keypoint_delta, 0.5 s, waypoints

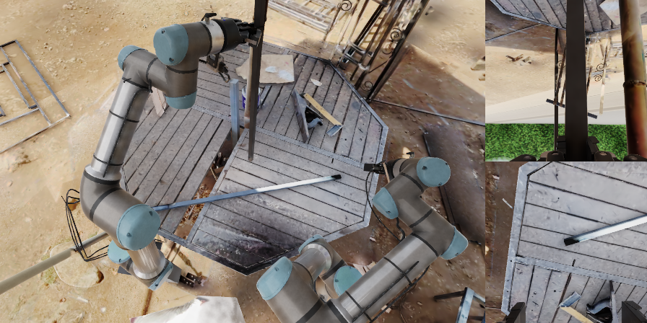R 505 875 459, 5 87 48, -99 -1 13, 87. L 39 476 701, 64 34 69, -74 -1 68, 21. Camera 1298, 0 87 49, 100 0 0

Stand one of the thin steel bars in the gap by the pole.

R500500500504500499496500501 L394503544449502521426502561
